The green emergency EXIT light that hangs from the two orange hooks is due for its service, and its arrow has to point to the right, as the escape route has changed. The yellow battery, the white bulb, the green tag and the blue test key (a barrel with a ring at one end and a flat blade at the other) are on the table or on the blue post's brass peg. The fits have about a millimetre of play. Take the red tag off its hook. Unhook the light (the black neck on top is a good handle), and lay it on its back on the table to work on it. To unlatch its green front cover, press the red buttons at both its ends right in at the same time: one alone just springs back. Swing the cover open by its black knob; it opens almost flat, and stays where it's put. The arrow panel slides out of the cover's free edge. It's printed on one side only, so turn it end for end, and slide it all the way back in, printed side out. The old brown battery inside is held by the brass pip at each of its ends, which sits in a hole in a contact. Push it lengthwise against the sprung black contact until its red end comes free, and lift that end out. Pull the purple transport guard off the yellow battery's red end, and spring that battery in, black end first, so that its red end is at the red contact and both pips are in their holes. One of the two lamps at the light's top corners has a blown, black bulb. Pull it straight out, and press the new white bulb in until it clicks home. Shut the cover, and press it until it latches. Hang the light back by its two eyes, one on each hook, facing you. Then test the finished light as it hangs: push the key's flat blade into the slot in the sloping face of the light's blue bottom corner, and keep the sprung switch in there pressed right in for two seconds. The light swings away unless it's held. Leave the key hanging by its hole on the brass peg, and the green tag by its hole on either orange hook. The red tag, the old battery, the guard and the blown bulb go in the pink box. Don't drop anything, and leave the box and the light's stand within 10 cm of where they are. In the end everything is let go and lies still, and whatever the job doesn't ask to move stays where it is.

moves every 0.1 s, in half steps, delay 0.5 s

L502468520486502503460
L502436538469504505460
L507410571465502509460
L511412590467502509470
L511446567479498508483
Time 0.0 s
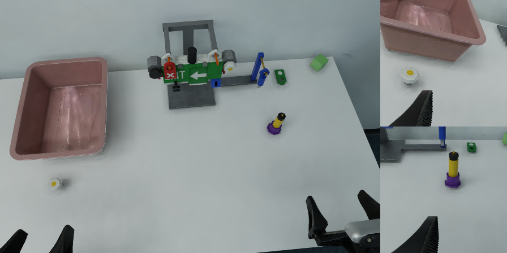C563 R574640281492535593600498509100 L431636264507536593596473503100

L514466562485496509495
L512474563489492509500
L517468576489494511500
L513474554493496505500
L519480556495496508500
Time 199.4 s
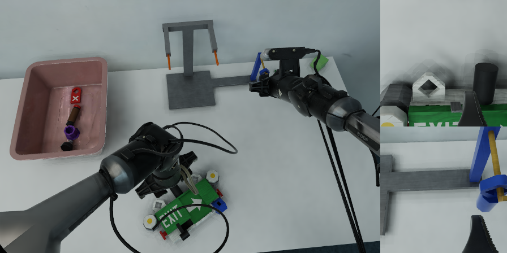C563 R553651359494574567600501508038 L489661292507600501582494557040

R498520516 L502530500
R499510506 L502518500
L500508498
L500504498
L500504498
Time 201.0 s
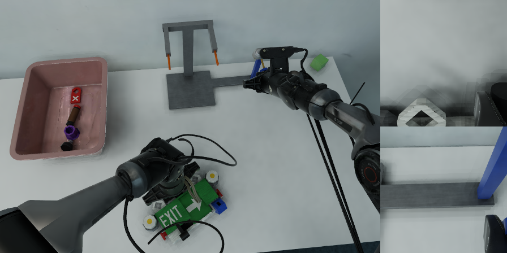C563 R552660368493574567600501509017 L490674291507600500582494557022

R502488498
R502488498
R503488494
R501490490
R501492490
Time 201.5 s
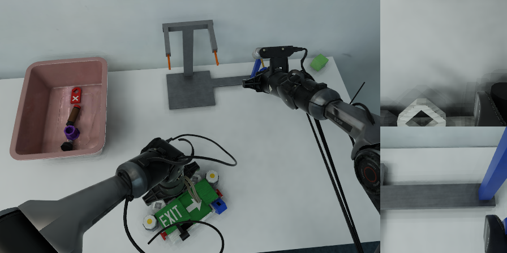C563 R551660368493574567600501509017 L490674291507600500582494557022

R499496486
R500500484
R498500484
R497498486
R495498485
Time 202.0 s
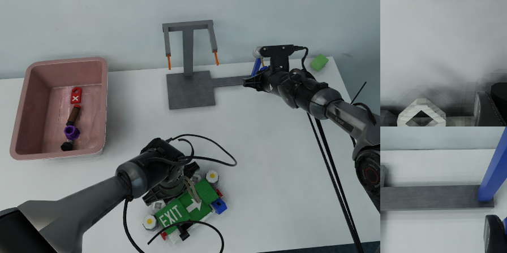C563 R551659368493573568600501509017 L490674291507600501582494557022

R494496483
R494496483
R494496481
R494498477
R494500477
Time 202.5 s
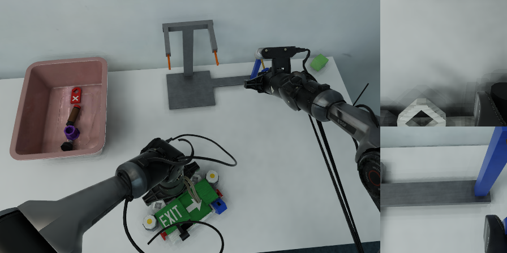C563 R552659366494574567600501508017 L490674291507600501582494557022

R496500480
R496498480
R496498481
R495500485
R493498491
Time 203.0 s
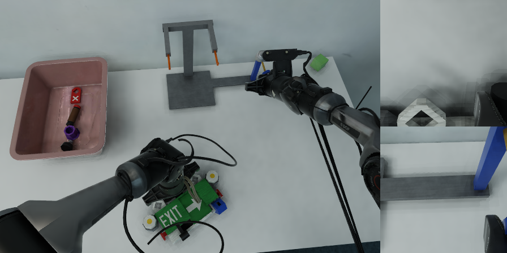C563 R552658364494574568600501508017 L490674291507600501582494557022

R491496493
R490496495
R490496495
R494498495
R496498496
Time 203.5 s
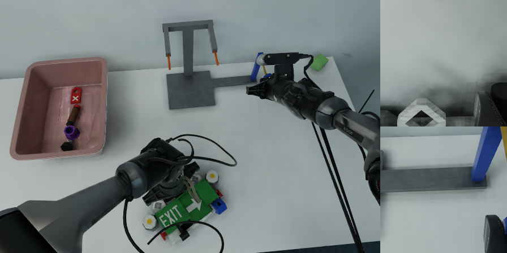C563 R553659361494574567600501508017 L490674291507600501582494557022

hold
hold
hold
hold
R502502476 L506472501502502498490
